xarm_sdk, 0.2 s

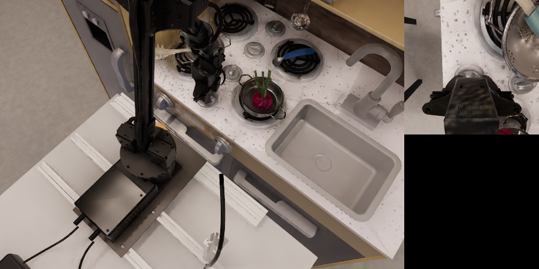R 220 45 6, 2 1 -100, 100 7 2, 32. Camera -101 -211 660, 32 27 -91, 65 -76 0
arm.set_servo_cartesian([220.1, 45.0, 5.6, 178.7, -0.4, 94.1])
arm.set_gripper_position(484)

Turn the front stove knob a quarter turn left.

arm.set_servo_cartesian([215.4, 44.1, 27.2, 179.0, -0.3, 94.3])
arm.set_gripper_position(546)
